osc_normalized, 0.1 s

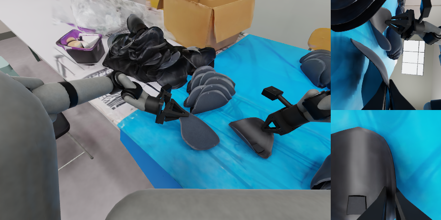R 404 -279 41, 29 27 -92, 48 -87 -10, 9. L 427 -6 81, -24 -96 -17, -4 -16 99, 4. Base. Camera 64 59 483, 69 0 -72, 1 -100 0

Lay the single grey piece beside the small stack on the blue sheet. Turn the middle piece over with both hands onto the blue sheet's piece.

[0.020, -0.018, 0.078, -0.019, -0.019, -0.001, 1.00, -0.017, 0.034, 0.029, 0.007, 0.002, 0.011, 1.00, 0.000, 0.000, 0.000]
